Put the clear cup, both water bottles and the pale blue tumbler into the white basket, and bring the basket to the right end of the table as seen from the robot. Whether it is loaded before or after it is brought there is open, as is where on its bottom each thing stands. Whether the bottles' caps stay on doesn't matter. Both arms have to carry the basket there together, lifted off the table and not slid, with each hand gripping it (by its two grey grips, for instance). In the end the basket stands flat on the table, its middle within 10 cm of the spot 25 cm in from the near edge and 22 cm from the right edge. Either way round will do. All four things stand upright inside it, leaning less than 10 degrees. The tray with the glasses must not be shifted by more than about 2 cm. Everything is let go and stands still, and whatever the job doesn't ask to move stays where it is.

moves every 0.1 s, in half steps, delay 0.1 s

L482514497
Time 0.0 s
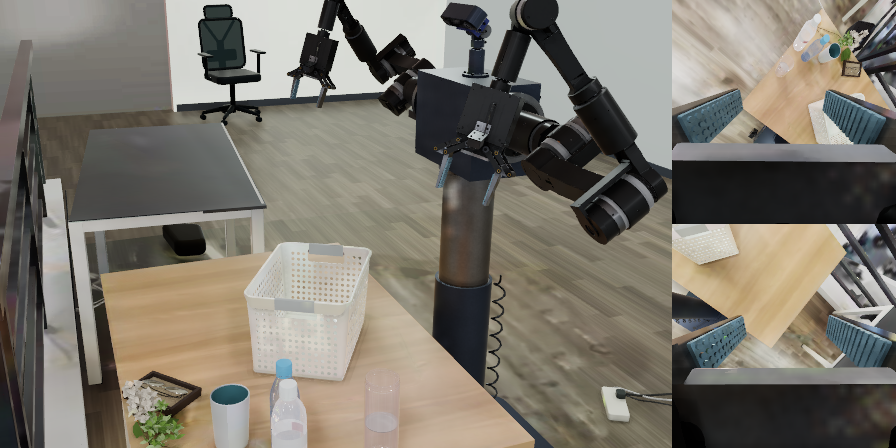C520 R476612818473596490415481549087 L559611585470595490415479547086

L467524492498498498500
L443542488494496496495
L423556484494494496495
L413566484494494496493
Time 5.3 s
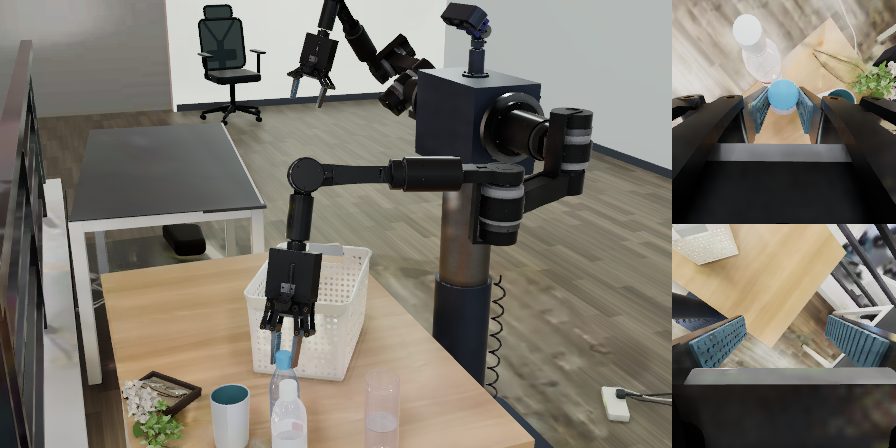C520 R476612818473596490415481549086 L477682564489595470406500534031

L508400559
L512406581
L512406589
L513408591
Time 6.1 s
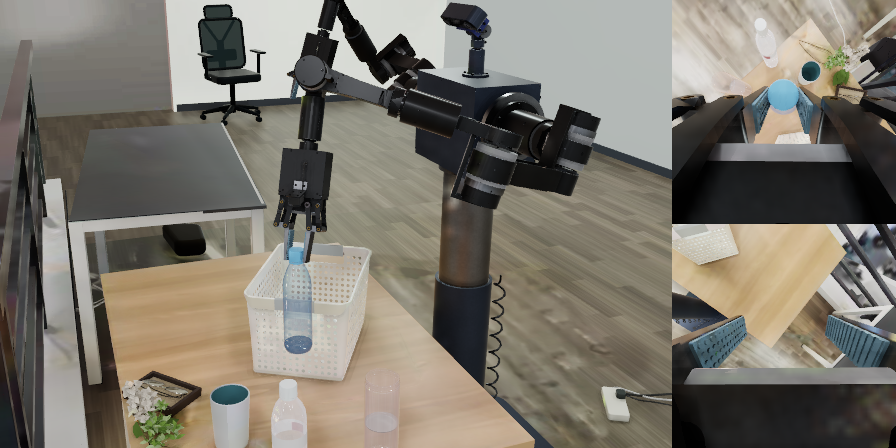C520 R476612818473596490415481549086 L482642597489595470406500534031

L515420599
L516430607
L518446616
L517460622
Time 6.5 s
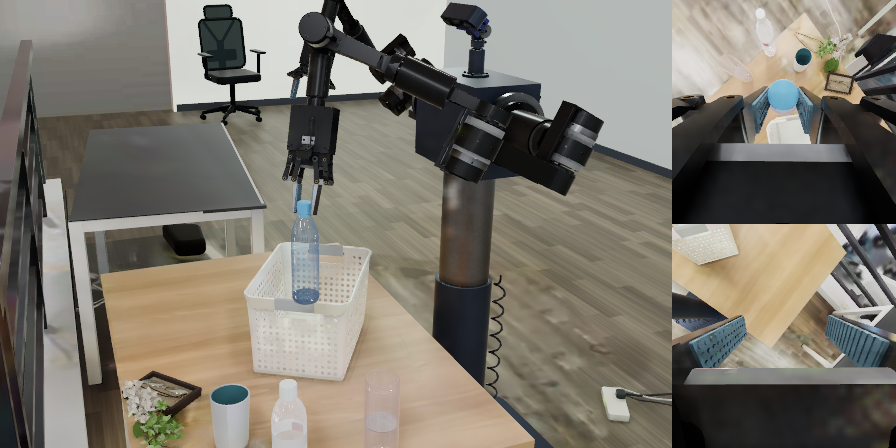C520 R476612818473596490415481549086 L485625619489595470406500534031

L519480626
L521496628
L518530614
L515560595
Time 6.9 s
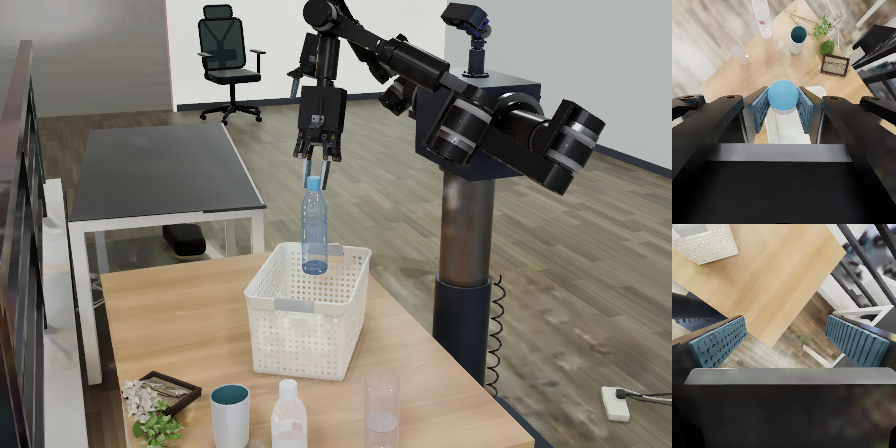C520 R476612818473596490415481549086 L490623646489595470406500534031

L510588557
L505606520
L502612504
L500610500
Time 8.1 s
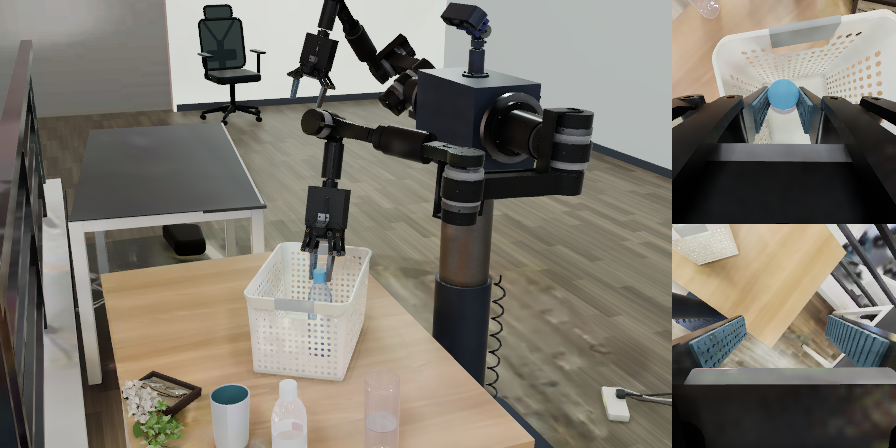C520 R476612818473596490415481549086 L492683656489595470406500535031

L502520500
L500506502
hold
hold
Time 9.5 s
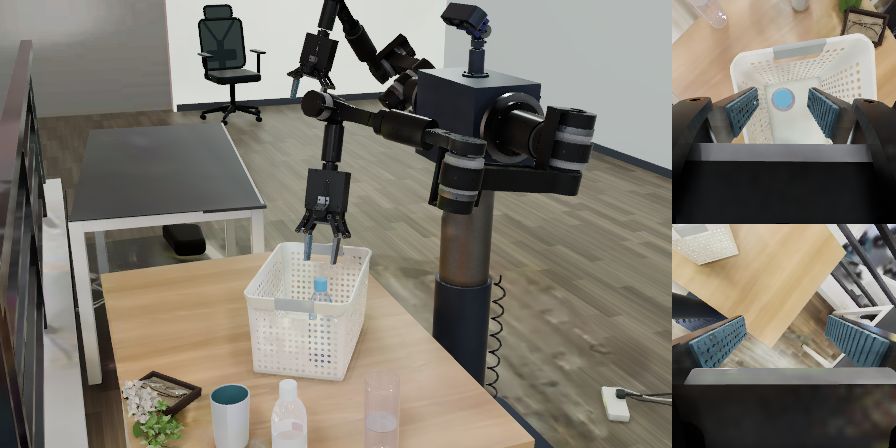C520 R476612818473596490415481549086 L492669655489595470406500535057

L493444405498508502500
L491486379498508502500
L493508373498508502500
L493516373498510504500
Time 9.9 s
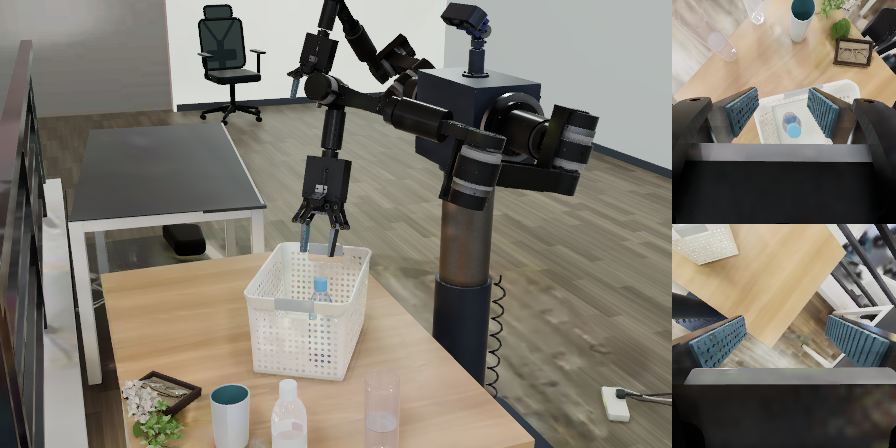C520 R476612818473596490415481549086 L490659634486594469409500542057

L493518371498510502500
L493518373496508502500
L493518371496508502500
L493518373498510502500
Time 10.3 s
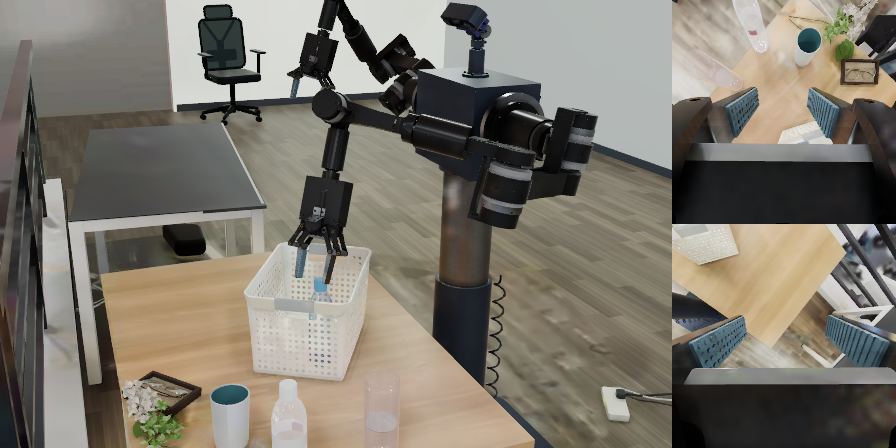C520 R476612818473596490415481549086 L488663607482593468413500550057

L493518373498510502500
L495518371498508502500
L493518373498508504500
L493518373498510504500
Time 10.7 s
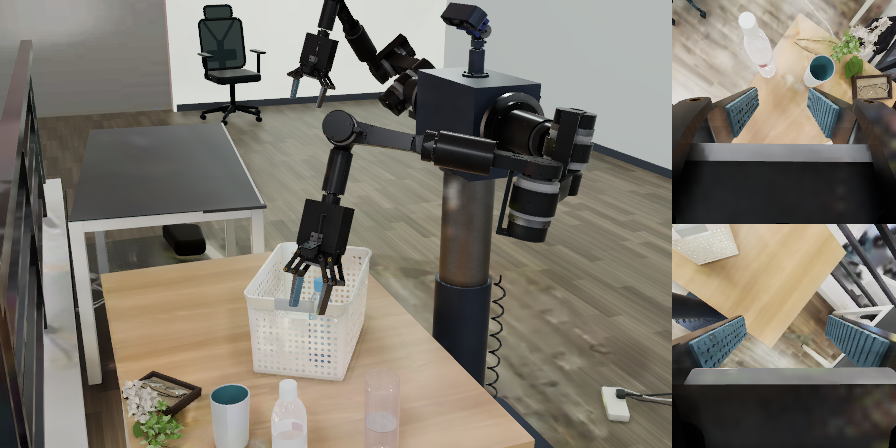C520 R476612818473596490415481549086 L486667580477592468418500558057

L495518381498508502500
L494516389498508502500
L496512417498506502500
L498508442
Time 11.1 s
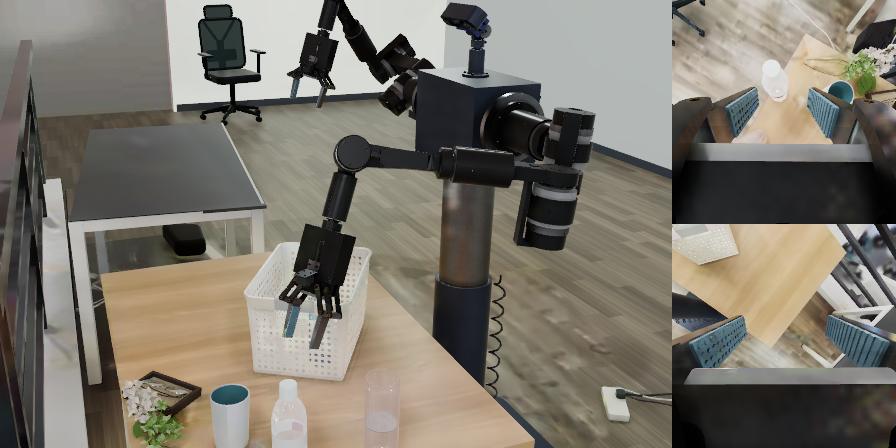C520 R476612818473596490415481549086 L484670558474591468423500564057

L500504472
L501500492
hold
hold
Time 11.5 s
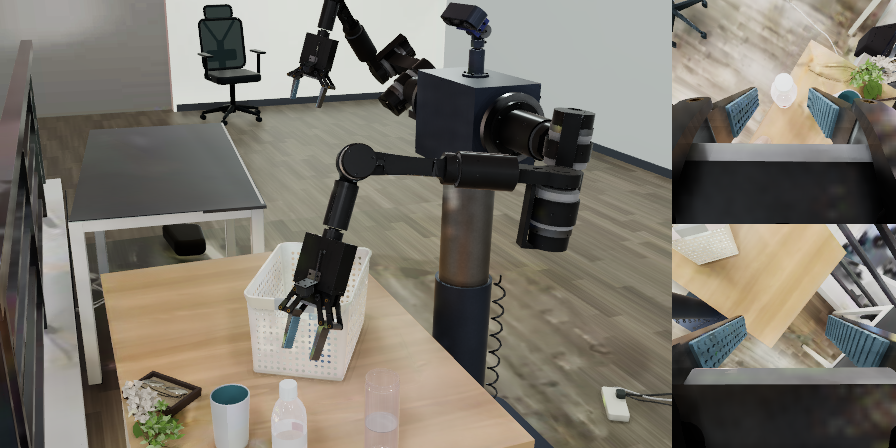C520 R476612818473596490415481549086 L485672550473591467423500563057

L492516493
L487534485
L485544481
L483548481
L485542485
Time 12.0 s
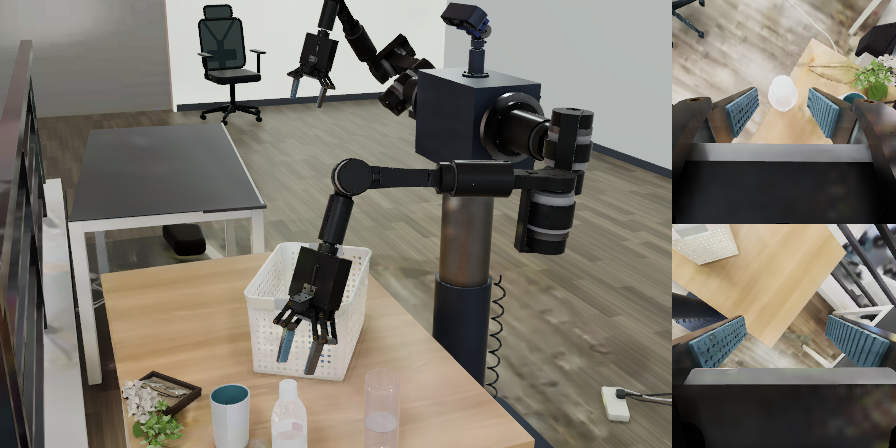C520 R476612818473596490415481549086 L482679547473591468423500564057

L489534487
L491530489
L491530491
L494518496500502500494
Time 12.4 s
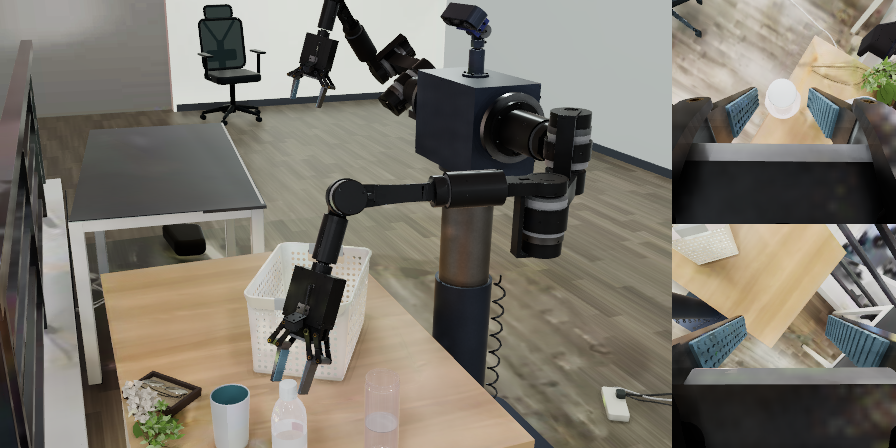C520 R476612818473596490415481549086 L479686544473591468423500564057

L498504500500502500494
L500500500500500500488
L500500500500500500488
L500500500500500500488
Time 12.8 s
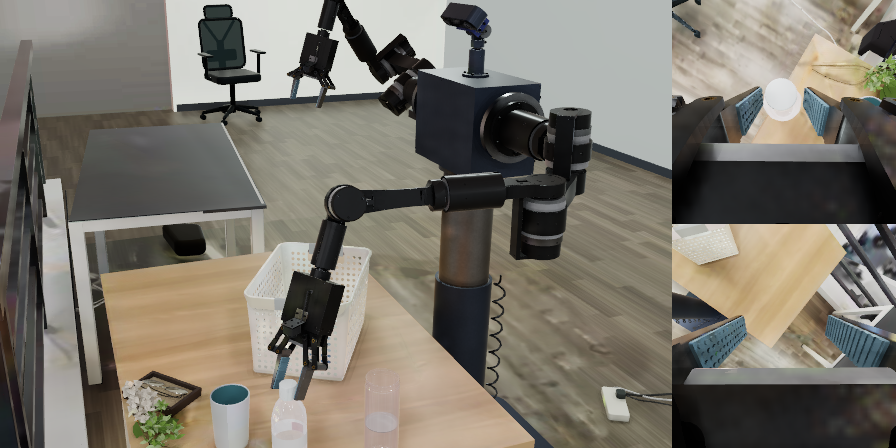C520 R476612818473596490415481549086 L479688544473591468423500564044

L500498500500500500488
L500498500500500500488
L500500500500500500488
L500500500500500500488
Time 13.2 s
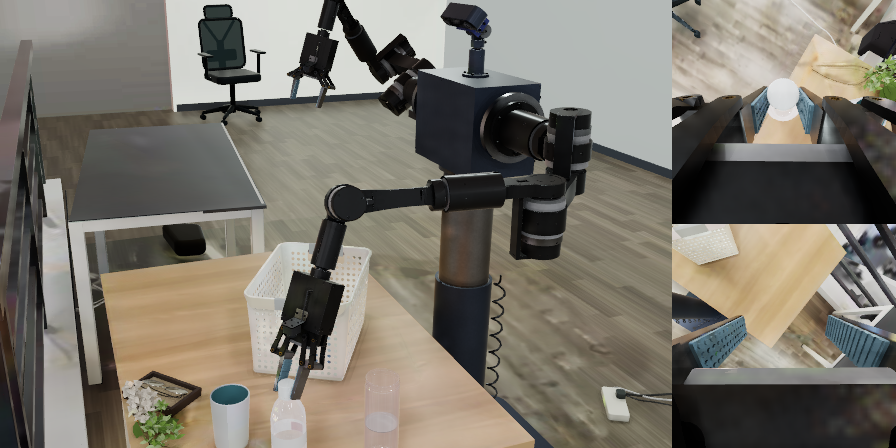C520 R476612818473596490415481549086 L479688544473591468423500564032

L500500500500500500494
L500500500500500500494
L500500500500500500494
L500500500500500500504
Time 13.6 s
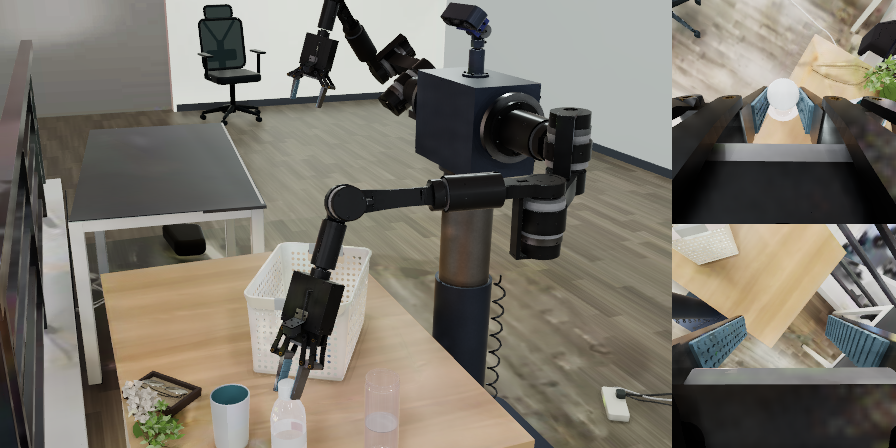C520 R476612818473596490415481549086 L479688544473591468423500564032

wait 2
L500478500
L500456500
L497428520
L495410540500502500500
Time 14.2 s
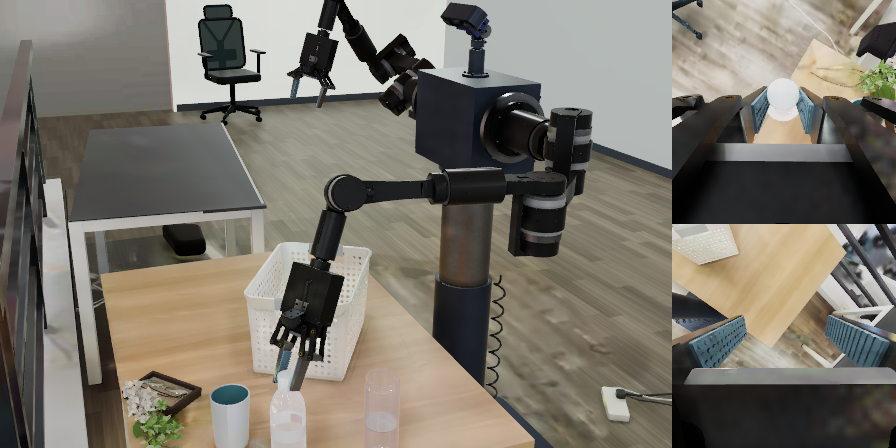C520 R476612818473596490415481549086 L479681544473591468423500564032

L493412570500504500500
L491422594500504500500
L489424601500506500500
L489426601500506500500
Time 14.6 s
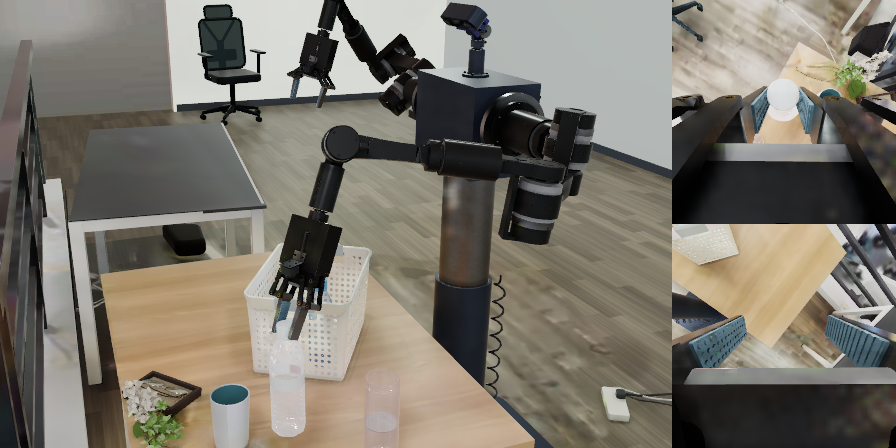C520 R476612818473596490415481549086 L477663560472591468425500566032

L489426603500506500500
L489424603500506500500
L489426603500506500500
L489426603498506500500
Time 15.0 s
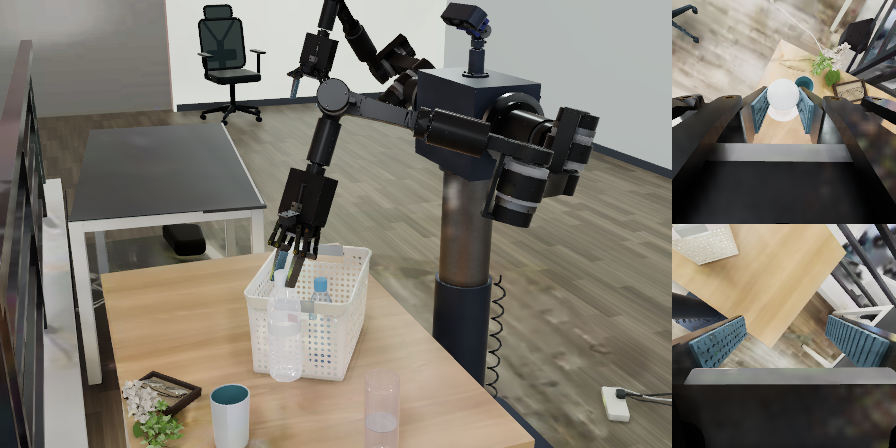C520 R476612818473596490415481549086 L475647582471591470427500569032

L488430609498506500500
L488434611500506500500
L490444614500506500500
L489454620500506500500
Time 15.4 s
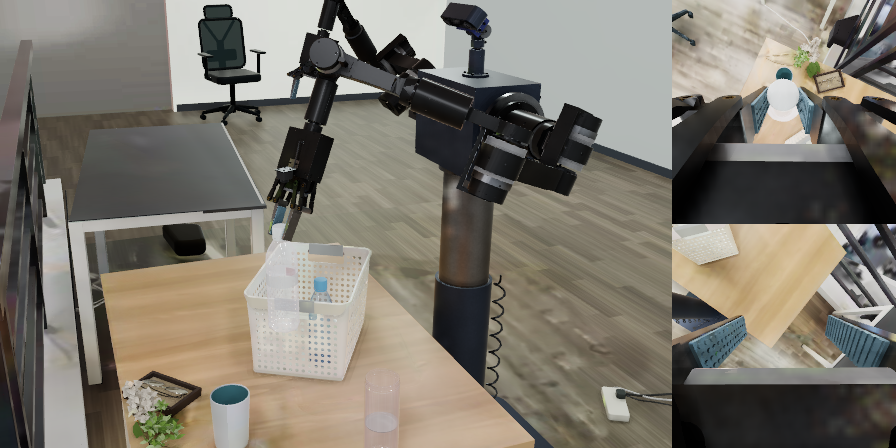C520 R476612818473596490415481549086 L473633605470591471430500571032

L487466623500506500500
L487474625500506500500
L489488628498506500500
L489498630498506500500
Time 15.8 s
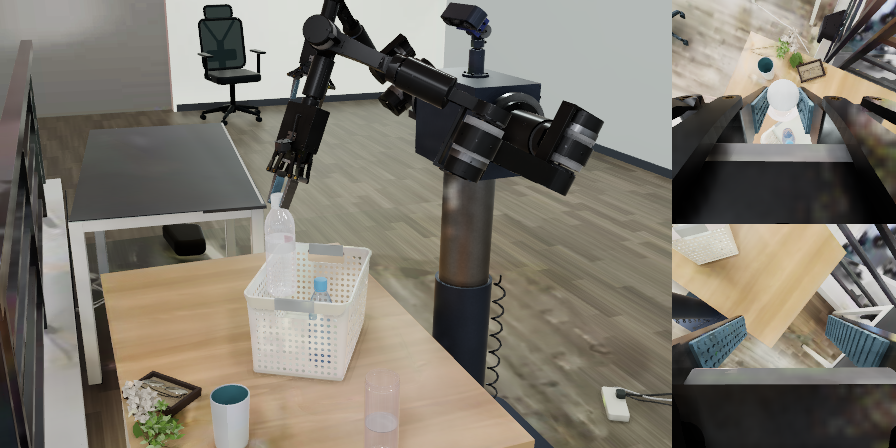C520 R476612818473596490415481549086 L470626631469591472433500574032

L491518626500506500500
L490534618500506500500
L492568584
L496596550
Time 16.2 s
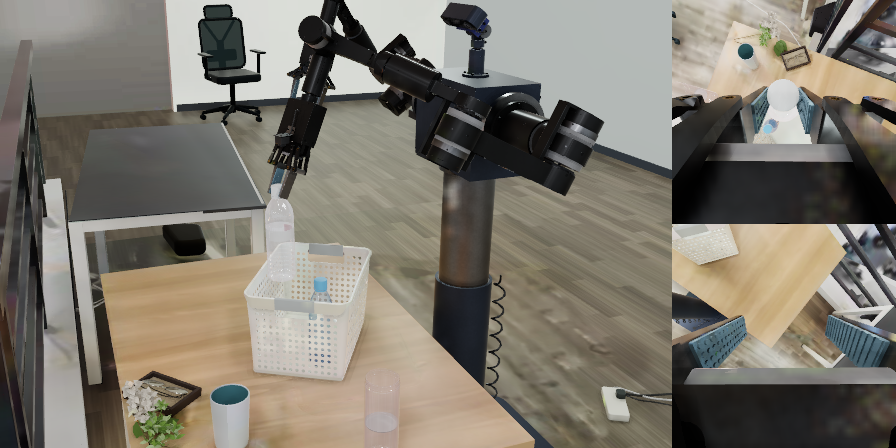C520 R476612818473596490415481549086 L468631656468591473435500576032

L500606522
L502608506
L502610500
L500608498
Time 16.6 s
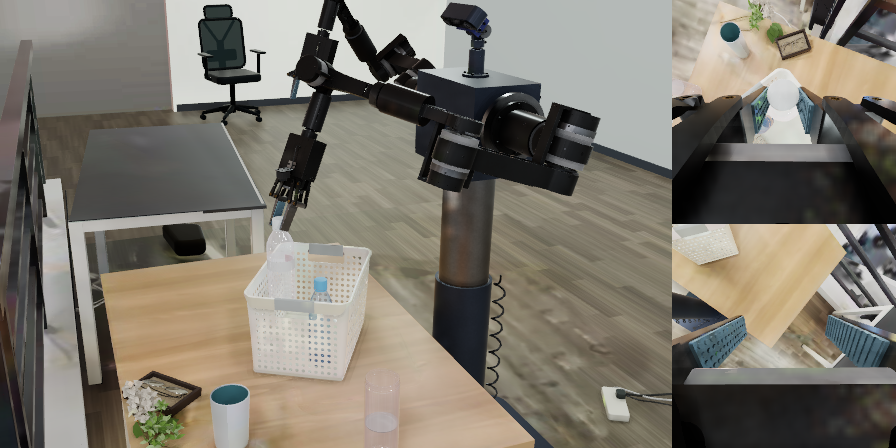C520 R476612818473596490415481549086 L468651661468591473435500576032

L500606500
L500606500
L502588500
L502568500
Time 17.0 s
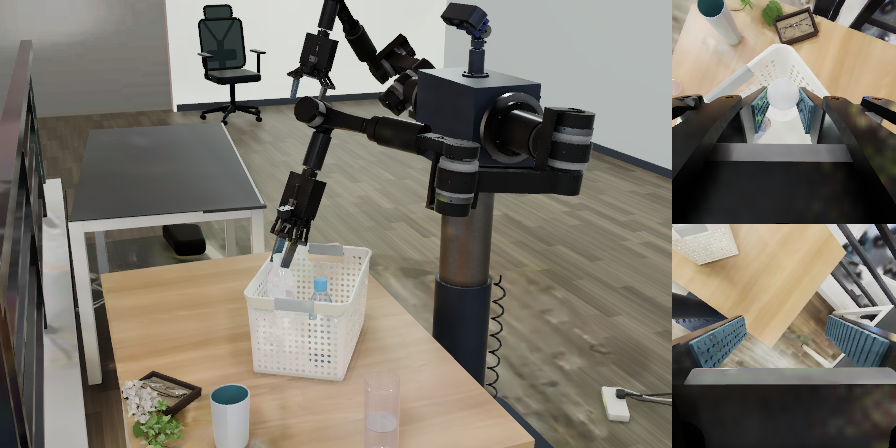C520 R476612818473596490415481549086 L468674661468591473435500576032

L502548500
L502536500
L500518500
L500504500
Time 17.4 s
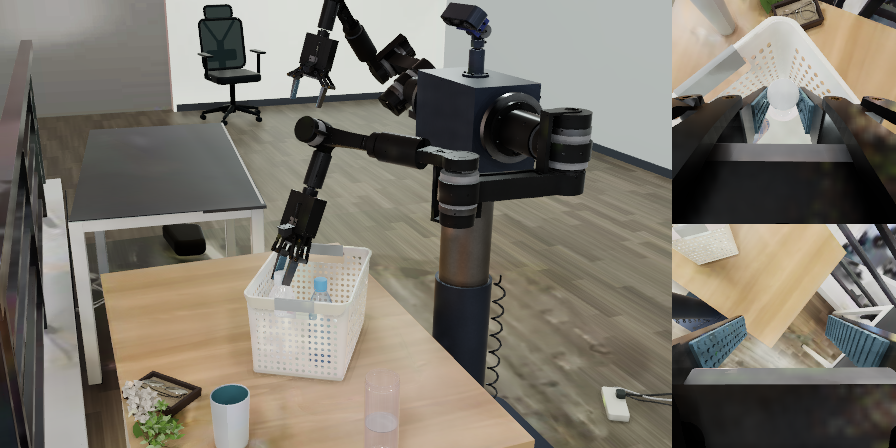C520 R476612818474596490415481549086 L468686661468591473436500576032

hold
hold
L500500500500502500527
L500498500500502500527
